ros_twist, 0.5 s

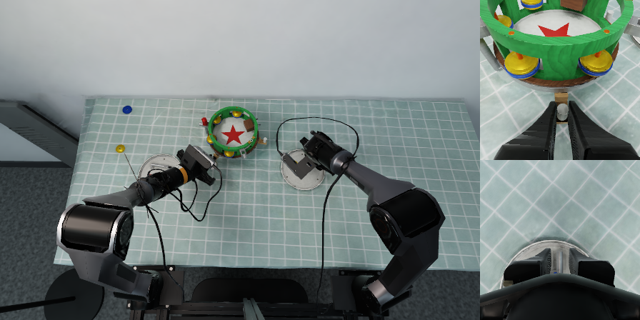R 382 -200 45, 24 -28 -93, -78 -63 -1, 22. L 365 151 68, 60 -53 -59, -66 -75 0, 11. Camera 36 50 851, 39 1 -92, 2 -100 0

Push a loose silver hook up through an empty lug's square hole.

right_twist: {linear: {x: 0.000, y: 0.000, z: 0.000}, angular: {x: 0.00, y: 0.00, z: 0.00}}
right_gripper: {position: 0.022}
left_twist: {linear: {x: 0.009, y: 0.011, z: -0.001}, angular: {x: -0.01, y: 0.01, z: -0.06}}
left_gripper: {position: 0.011}
